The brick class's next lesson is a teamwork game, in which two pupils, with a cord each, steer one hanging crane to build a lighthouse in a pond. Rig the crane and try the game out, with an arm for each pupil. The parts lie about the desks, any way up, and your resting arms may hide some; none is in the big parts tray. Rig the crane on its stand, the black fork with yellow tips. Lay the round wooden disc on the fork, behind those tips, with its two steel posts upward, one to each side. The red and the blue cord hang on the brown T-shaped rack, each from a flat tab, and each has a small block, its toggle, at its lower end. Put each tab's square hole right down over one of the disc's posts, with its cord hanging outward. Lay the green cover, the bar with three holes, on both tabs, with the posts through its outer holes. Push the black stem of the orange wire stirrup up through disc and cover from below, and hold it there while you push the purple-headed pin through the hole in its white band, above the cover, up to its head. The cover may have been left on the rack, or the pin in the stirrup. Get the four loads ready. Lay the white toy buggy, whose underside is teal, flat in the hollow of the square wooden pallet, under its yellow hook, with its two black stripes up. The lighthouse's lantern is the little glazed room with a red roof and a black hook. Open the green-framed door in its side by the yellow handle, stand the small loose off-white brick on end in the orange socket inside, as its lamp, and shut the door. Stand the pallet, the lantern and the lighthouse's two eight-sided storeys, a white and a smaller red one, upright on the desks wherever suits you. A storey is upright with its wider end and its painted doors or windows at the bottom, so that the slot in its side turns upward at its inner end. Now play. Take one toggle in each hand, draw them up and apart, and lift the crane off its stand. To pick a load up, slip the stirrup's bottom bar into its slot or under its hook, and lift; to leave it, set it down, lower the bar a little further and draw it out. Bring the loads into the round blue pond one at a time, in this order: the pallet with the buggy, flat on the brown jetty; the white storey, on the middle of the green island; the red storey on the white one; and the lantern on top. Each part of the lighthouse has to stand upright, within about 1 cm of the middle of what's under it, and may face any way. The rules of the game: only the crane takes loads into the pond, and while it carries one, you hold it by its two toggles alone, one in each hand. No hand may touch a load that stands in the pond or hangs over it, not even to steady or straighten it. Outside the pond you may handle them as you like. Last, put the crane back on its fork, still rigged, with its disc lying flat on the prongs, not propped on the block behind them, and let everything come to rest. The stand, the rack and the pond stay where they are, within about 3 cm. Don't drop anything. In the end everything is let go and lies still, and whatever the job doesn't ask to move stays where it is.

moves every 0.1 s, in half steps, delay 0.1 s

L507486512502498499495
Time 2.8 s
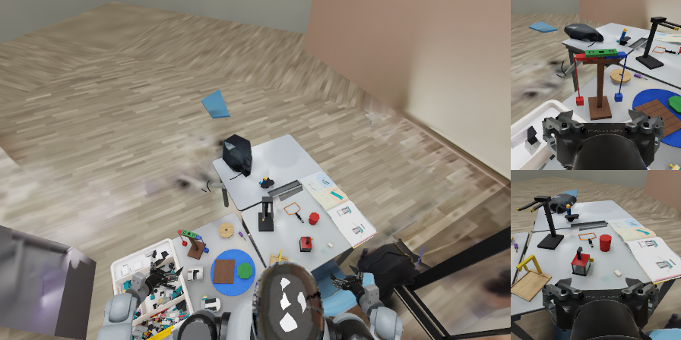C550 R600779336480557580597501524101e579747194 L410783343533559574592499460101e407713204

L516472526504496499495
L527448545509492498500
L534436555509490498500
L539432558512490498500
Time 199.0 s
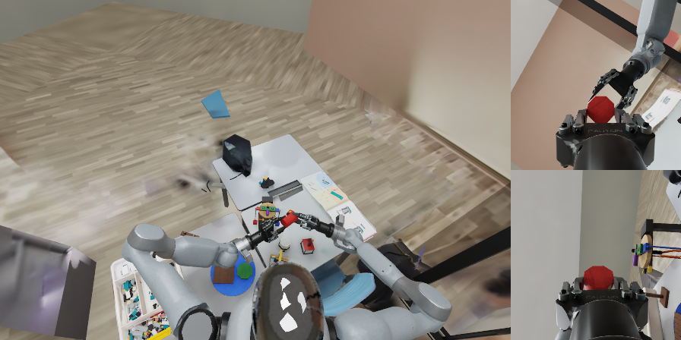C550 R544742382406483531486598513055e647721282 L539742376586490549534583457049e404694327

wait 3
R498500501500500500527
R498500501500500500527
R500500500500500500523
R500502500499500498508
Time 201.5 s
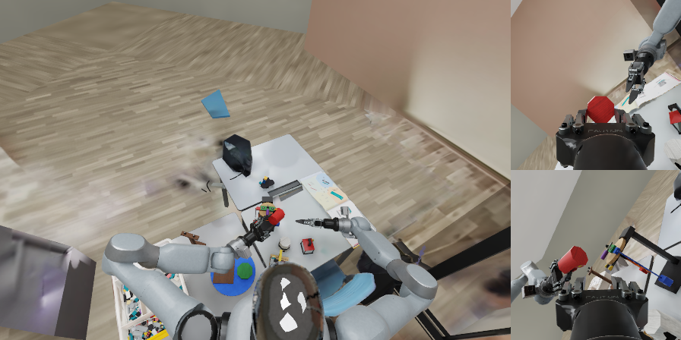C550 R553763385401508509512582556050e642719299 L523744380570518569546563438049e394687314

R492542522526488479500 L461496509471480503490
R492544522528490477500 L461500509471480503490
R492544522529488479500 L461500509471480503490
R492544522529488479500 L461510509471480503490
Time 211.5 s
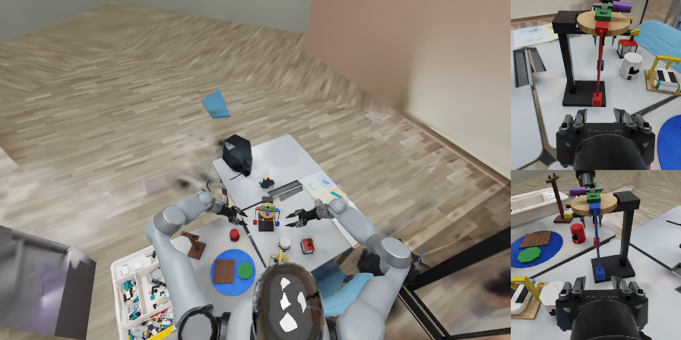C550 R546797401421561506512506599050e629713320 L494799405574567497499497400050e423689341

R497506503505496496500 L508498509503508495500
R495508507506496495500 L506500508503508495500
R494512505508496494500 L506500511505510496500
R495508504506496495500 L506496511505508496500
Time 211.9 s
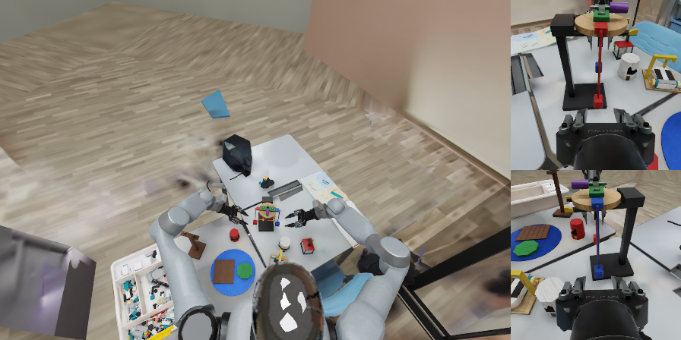C550 R546799402423564507510501599050e628712320 L495800406576565493492499400050e425692342

R494502499 L503498507
R496500501e500508497
Re500508497
R496500498
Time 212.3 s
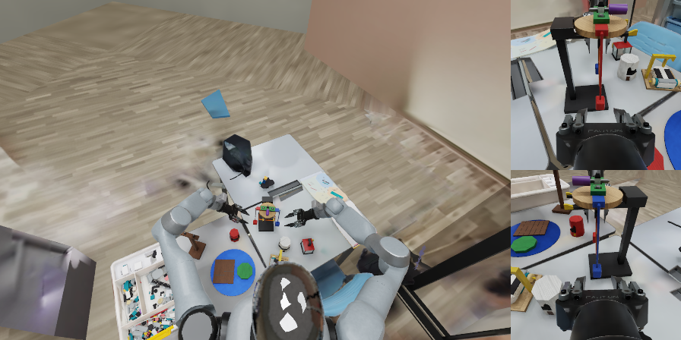C550 R545799403424564507509499600050e628713320 L495799407576564493491500400050e426694343

R499504496
R497504497
R497504497
R497502497
R497502497
R497502497
R497502497
R497502497
R497502497
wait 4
R487510500 L513510500
R474520500 L527520499
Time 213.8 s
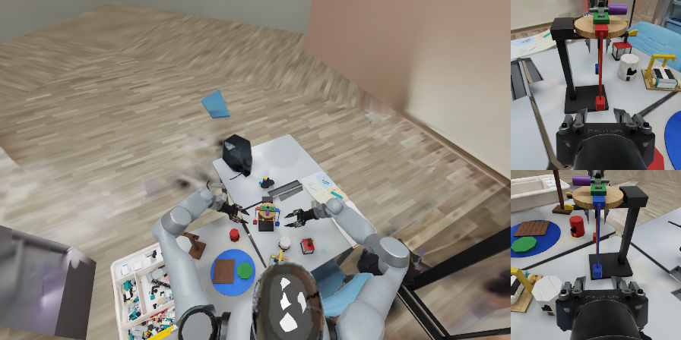C550 R544800403424564507509500600050e627714321 L496800407576564494491500400050e427694343

R468526502 L533524496
R475524505 L529520497
R483520504 L522516498
R487516503 L517514499
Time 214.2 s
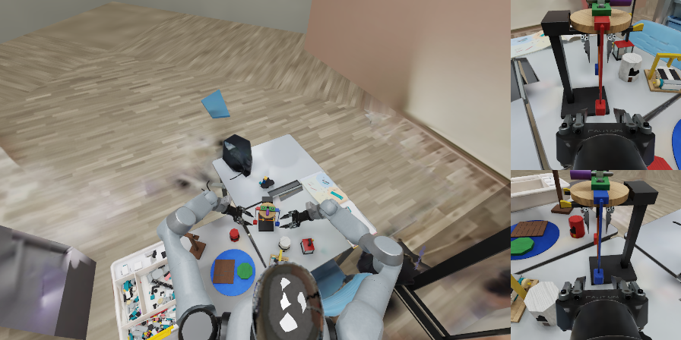C550 R538804403424564506508500600050e624716323 L502804406577564493491500400050e430697345

R491512502 L510510500
R493510501 L508508501
R494510502 L510506502
R494512502 L510508500
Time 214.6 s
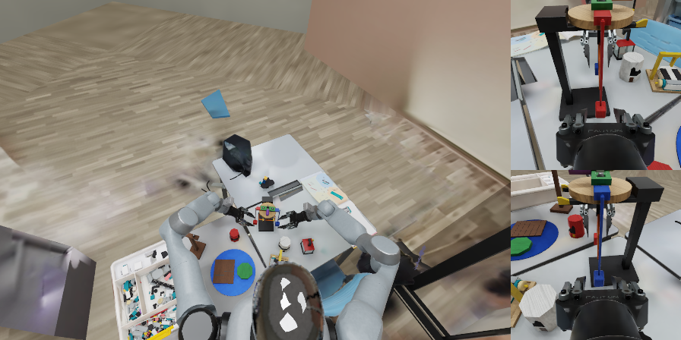C550 R536806403424564507508500600050e623717324 L504806406576564493491500400050e431698345

R494510502 L510508500
R494510502 L508508501
R494508502 L508506501
R498506501500500500460 L504504502500500500460
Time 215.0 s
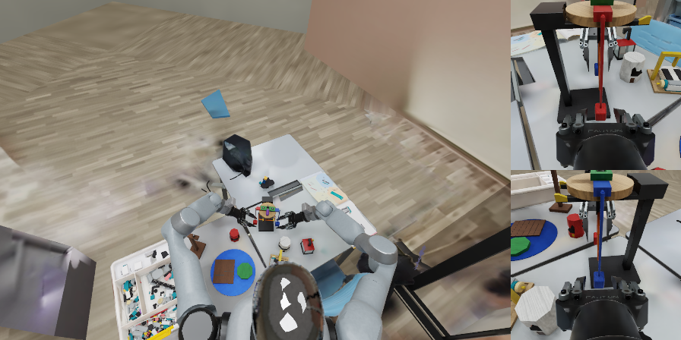C550 R534807403424564506508500600050e622718324 L506808406576564493491500400050e432699346

R501504502500500500460 L501502502500500500460
R504502502500502500461 L498500501498500501461
R503502500500500500479 L500498500498500501479
R503502500500500500481 L500500500500500500481
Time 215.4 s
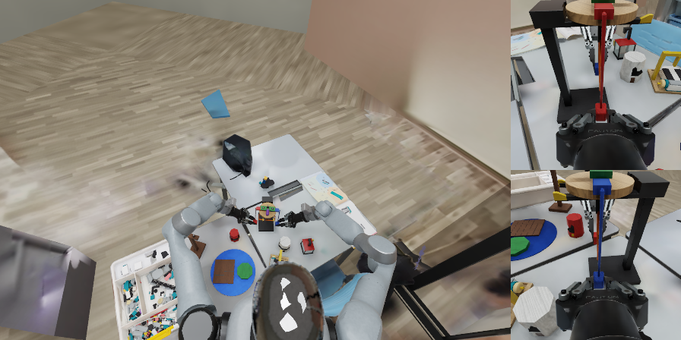C550 R534807403424564507508500600019e621718324 L506808406576564493491500400020e433699346

R503502500500502500481 L498500501500500500481
R503502500500500500481 L498498501500500500481
hold
R504502502
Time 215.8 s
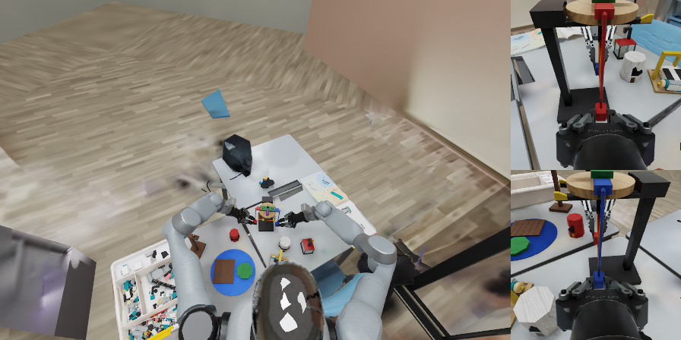C550 R534808403424564506508500600019e622718324 L506808406576564493491500400020e433699346

hold
hold
R523492500502502499490 L480490504
R543482496500504497490 L458482506500498503490
R560470498 L439470511503494503490
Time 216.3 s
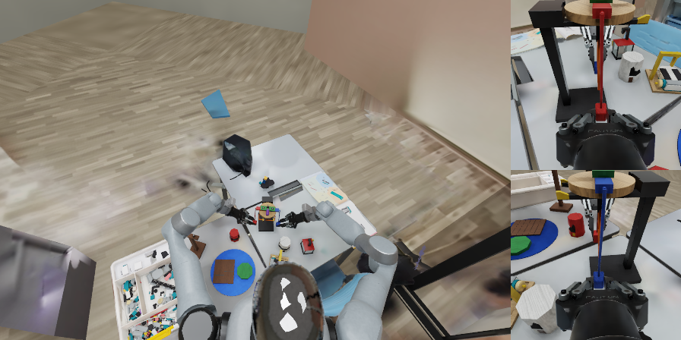C550 R538807402424565507510500600019e624717323 L503806406576564493491500400020e431698345

R561460499500502497490 L437466508
R554460500 L443470503500498503490
R557442500502504499490 L441452507500496503490
R563426498502506499490e546472458 L434432507500496503490
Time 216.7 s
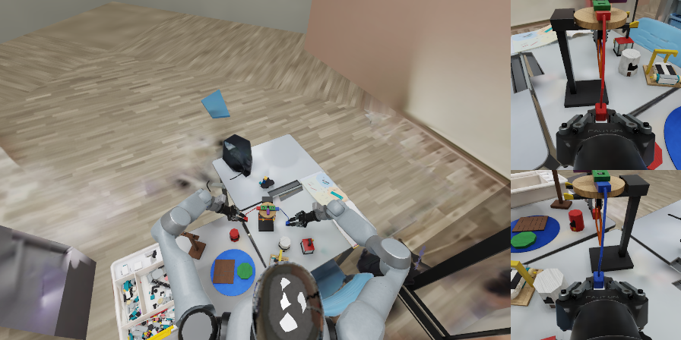C550 R551800401426567508511501599019e631712317 L490798407575566495494500400019e423691341

R561410499503504497490e544470456 L434422505500496503490
R551406500503504497490 L443418503501496504490
R534398501 L462410500
R524392501502502499490 L473406499500496503490e463448463
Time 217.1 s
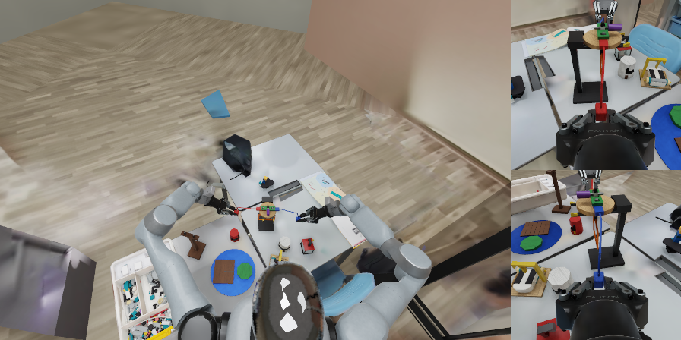C550 R563780400428568510515501599019e639704309 L478778409573568498497500400019e415678335

R505390503502504499490 L490404498e468450464
R491390505503504497490e513476484 L506400498500496503490
R487410503e508486491 L513418497
R487426503 L511438494
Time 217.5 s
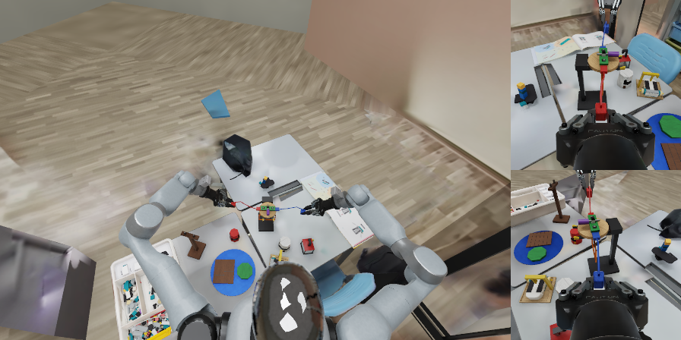C550 R562762400429569512517500599019e642700307 L478761409572569500499501400019e411670330

R497462503 L502474493
R500482503 L500492500
R501494502
R501496502
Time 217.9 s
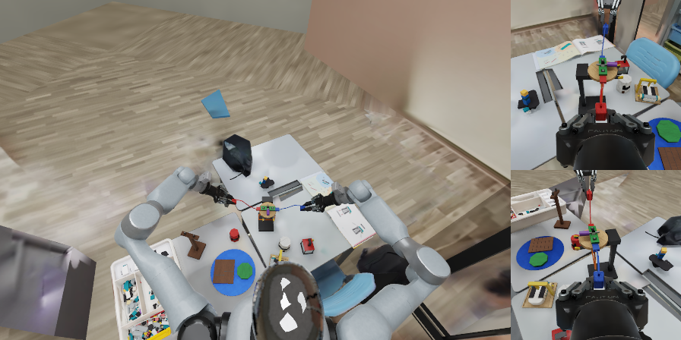C550 R562758400429569512517500599019e642698306 L479757408572569500499500400019e411667328

R501496502
R501496502
R501496502
R501496502
hold
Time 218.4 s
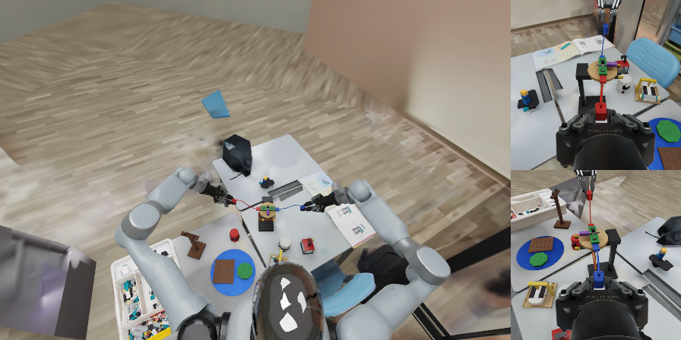C550 R562758401429569513517499599019e643698306 L479757408572569499499500400020e410666328

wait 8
R502486499 L497486500
R504472499499500498490 L494472499498498501490
R504474502 L497474503
R501484504500500497490 L501484502499500498490
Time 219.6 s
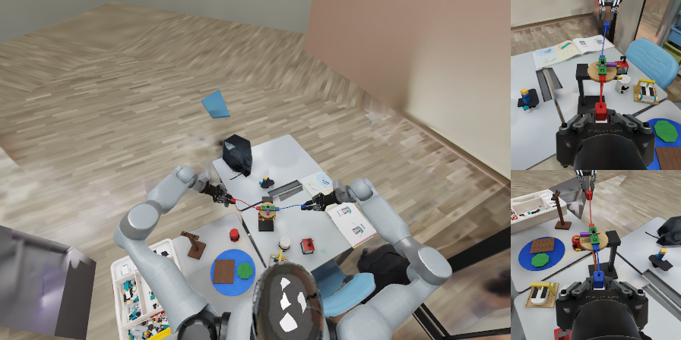C550 R562754400429570512517500599019e643697306 L478754408572570499500499400020e410665327

R502490499 L500488497496500498490
R499488496 L499486498497498500490
R501488486500500497490 L501484489498498501490
R503486482 L500482482498500501490
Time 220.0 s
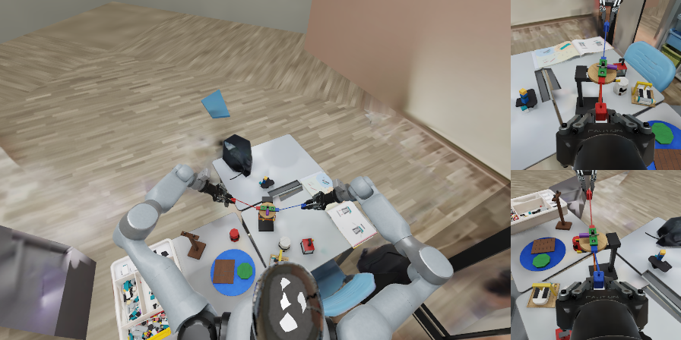C550 R562752398431571512517500599019e644695304 L478752406572569497501496400020e409664326

R501486473 L499486473496500501490
R502490468500502497490 L499488464
R502490458 L500490456497498500490
R500490449 L502492449496498501490
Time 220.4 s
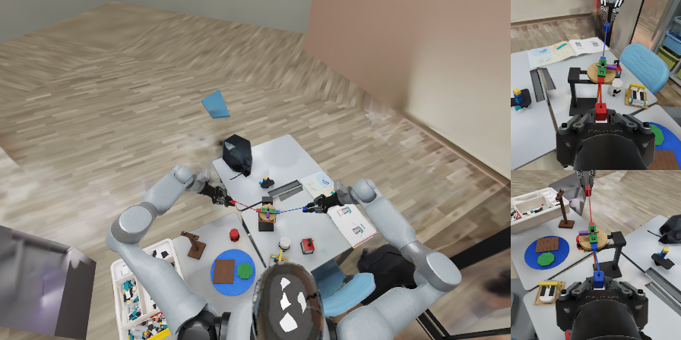C550 R563750390432572512518500598019e647694298 L478750398572570496502492400020e405661320

R502490442500498497490 L503490441496500501490
R502488439 L504486438496500498490
R500484436500500497490 L504486435494500499490
R503484433 L506486431
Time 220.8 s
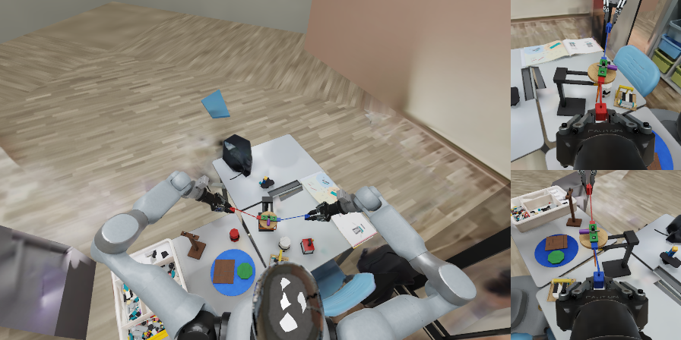C550 R564748378433574512518500598019e651693287 L478748385571570494503489401020e400659311

R503482431500500497490 L511482432497502500490
R506484431 L511484432494502499490
R503488453 L508490455
R505490452502502499490 L509490457e475512463
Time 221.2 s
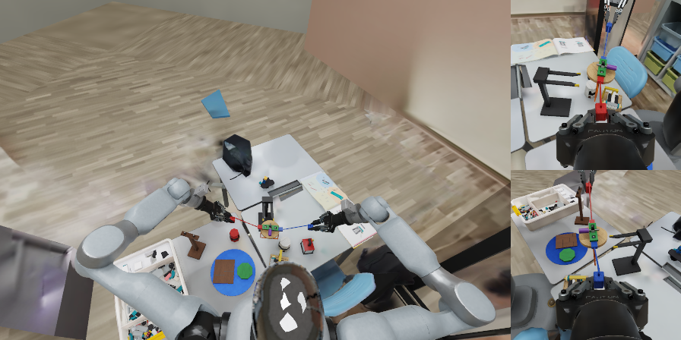C550 R565745365434575512518500598019e654692275 L480745374571570491502486401020e394658302

R508488440500504497490 L509488444498500501490e471514454
R507488448 L512486452
R505492449 L516492453497504500490
R511496437500502497490 L516496446
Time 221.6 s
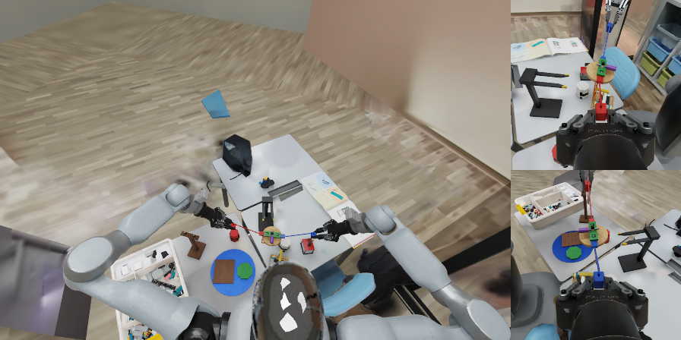C550 R567744354436576513520500598019e655691264 L482744363571570489502483401020e390660296

R513496446 L513496453
R513502446502502499490 L519502456497504500490
R519508441500504497490 L525508451496504501490
R516508456 L519506466
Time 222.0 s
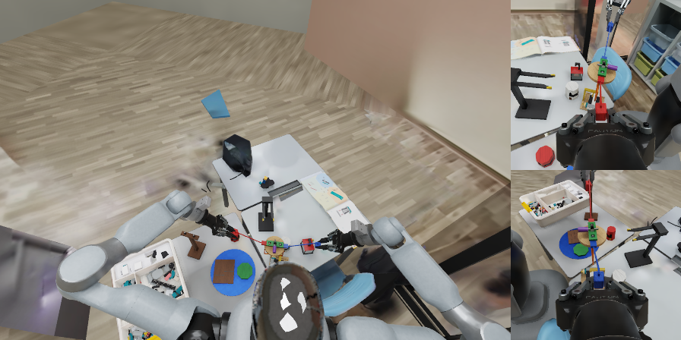C550 R570744344437576515523499597019e655690253 L485744355570570487500481402020e389661293

R514520463499502498490 L519514472499504498490
R519534456499504498490 L521526472498504501490
R523544458499506498490 L524540473496504501490
R518544468499504498490 L522540480
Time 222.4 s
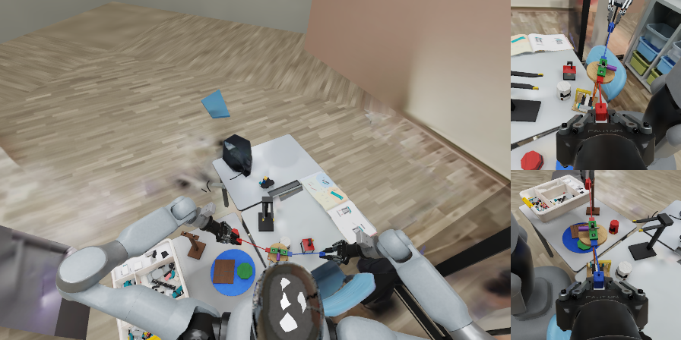C550 R573749336438577517525499597019e654688242 L489750349570569483498479402020e389662293

R512530480e494480479 L512524490e501508514
R508528491e497480493 L509520495500504500490
R509530495499502498490 L510524502
R511530494 L508526504498500501490
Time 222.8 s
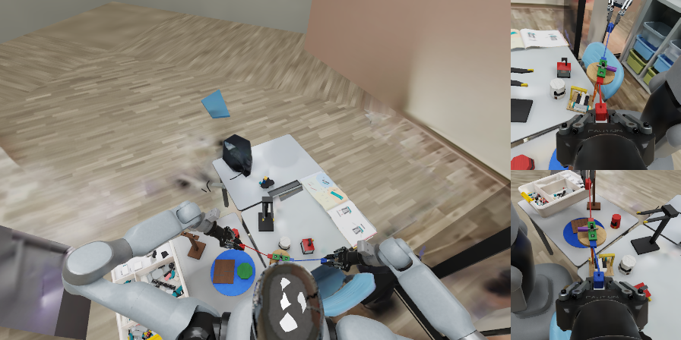C550 R575756333439578517526499597019e652686237 L492756347570569481497477403020e390662297

R507520497 L505514503
R504516499 L503510503
R503516500 L501510504
R503518500499502498490 L501512504
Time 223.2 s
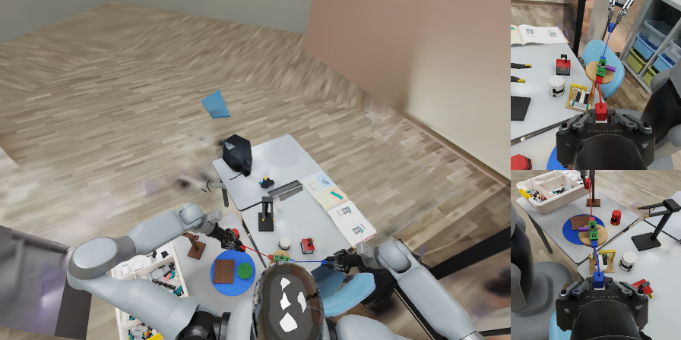C550 R576759333440578517527499596019e652685237 L492759347570569481497476403020e391663300

R503516500 L501512504
R502514499 L500510503500500500490
R502514499 L500510503
R502514499499500498490 L501510504498500501490
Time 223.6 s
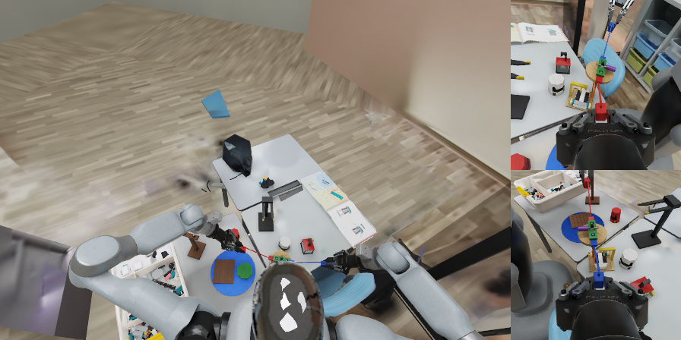C550 R576761332440578517527500596019e652685237 L492761347570569480497476403020e391663301

R503510500 L501504504
R501506502 L501498504
R503504500 L501498504
L501498504
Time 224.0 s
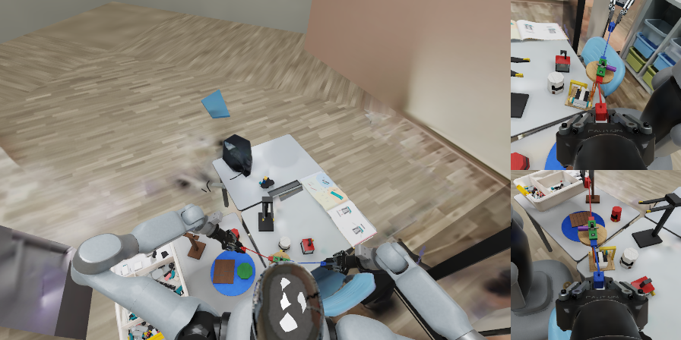C550 R576762332440578517527500596020e653685238 L492762347569569480497475403020e392663302

L501498504
L500498503e495508497
Le495508497
hold
hold
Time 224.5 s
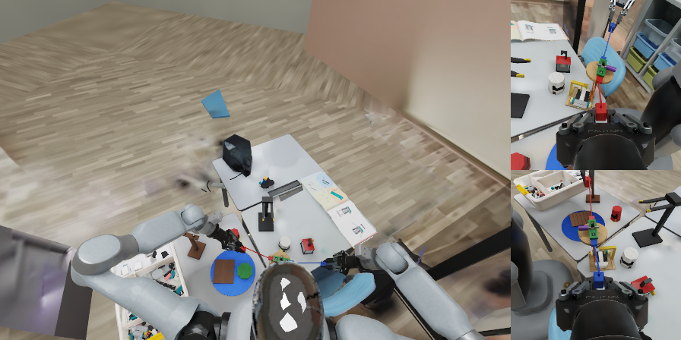C550 R576762332440579517527500596020e653685238 L492762347569569480497475403020e392664302

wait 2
R499502506 L501500504
R499504508 L501502507
R500504518 L502504519
R504504527 L504504527
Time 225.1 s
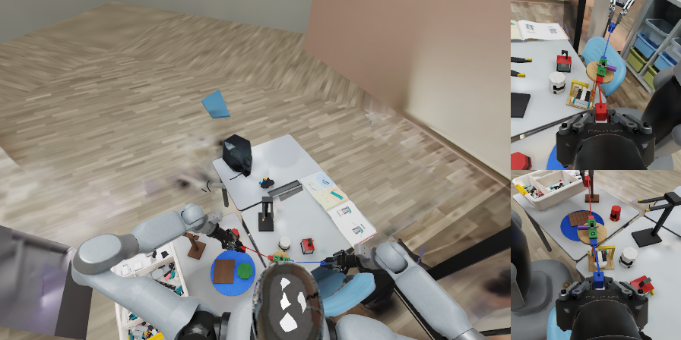C550 R576763335440579517527500596020e653686241 L492763350569569480497475403020e393663304

R506502533 L505502535
R508498535 L505498535
R505492525 L503494526
R503488516 L503490516
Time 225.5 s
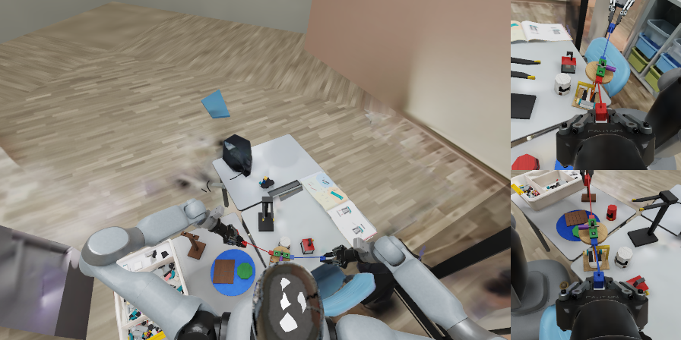C550 R578763340441579516527500596020e654687245 L493763355569570480497475403020e395663308

R500482510 L503484507
R498476504 L503480503
R498472504 L500476503
R498470504 L501474502
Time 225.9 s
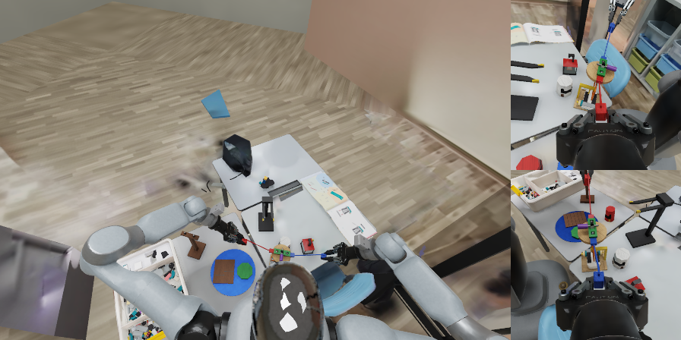C550 R578760341441579516527500596020e654688246 L493759356569570480497475403020e396662308

R498470504 L503472503
R498470504 L501472504
R499476506 L501478504
R501482504 L501486504
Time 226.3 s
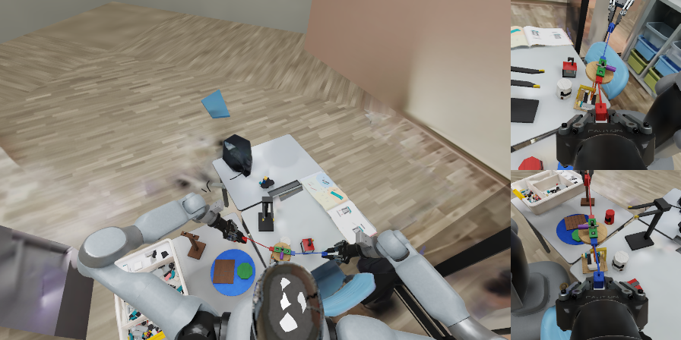C550 R578755341441579516527500596020e654688246 L493755356569569480497475403020e395660306

R500490503 L501492502
R500494503 L501496502
R500496503
R500496503
R500496503
R500496503
hold
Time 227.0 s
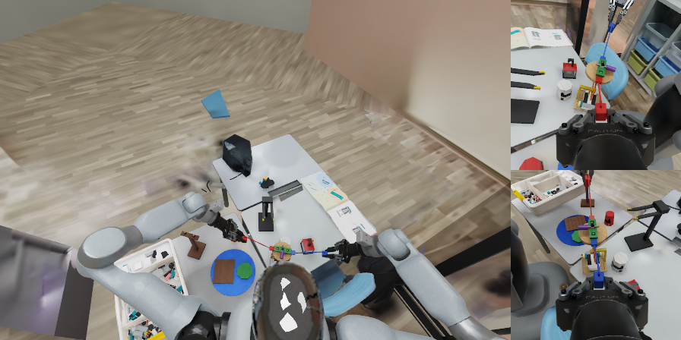C550 R578754341441579517527500596020e654688246 L493754356569569480497475403020e395660306

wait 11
R500500500502496499490 L497500500
R500500500503492497490 L497500500501498502490
R497498503503488495490 L492498499503498503490
R493496503505488493490 L487498497504500505490
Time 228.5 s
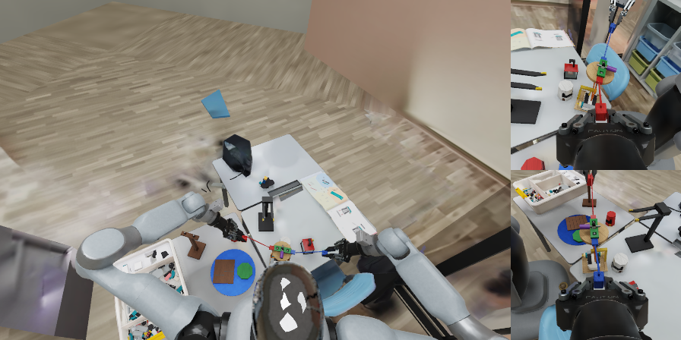C550 R577754341441580515522498598020e655688247 L493753356569570482498476403020e394660304

R483492504506488495490 L481496495504498505490
R477490500505486496490 L474492493
R467486501506482495490 L465490492503498503490
R463484502508482494490 L460490492504496505490
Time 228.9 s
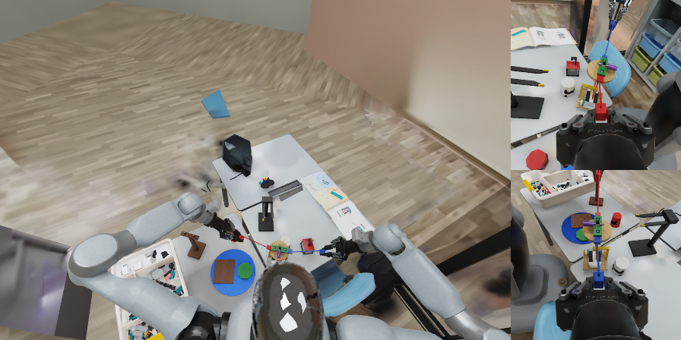C550 R572751343443581512511493599020e655690254 L487751356567573485501480402020e390661297

R452484501506482495490 L452486488504496505490
R446484500506480495490 L445486486504496505490
R439482501508478494490 L439486488504496505490
R436482500507478492490 L435486486504496505490
